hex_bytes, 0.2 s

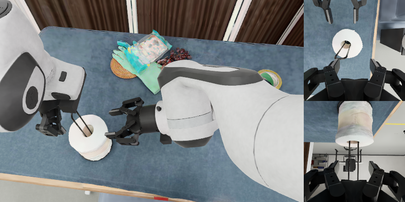R -114 641 282, -90 43 7, -8 -1 -100, 60. L -217 543 255, 0 100 0, -10 0 -99, 60. Camera 844, 0 87 49, 100 0 0

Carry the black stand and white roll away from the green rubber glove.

7FA8028008008008004B78008066F08008008004C4
